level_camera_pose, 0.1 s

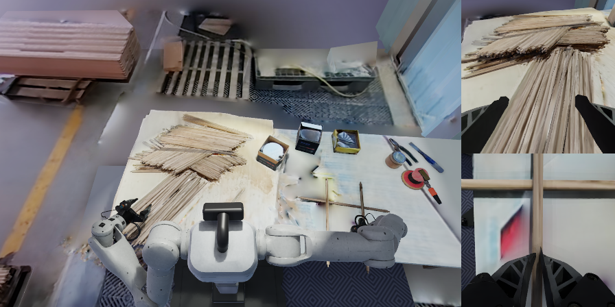R 567 1331 311, -30 95 5, 17 0 98, 11. L -431 1204 450, 33 58 74, 92 -2 -39, 82. Camera 1361, -1 86 51, 100 1 0
R642833328470595505517500598011 L392801362533558574592498461082

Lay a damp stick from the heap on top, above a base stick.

R642833328469595505517500598042
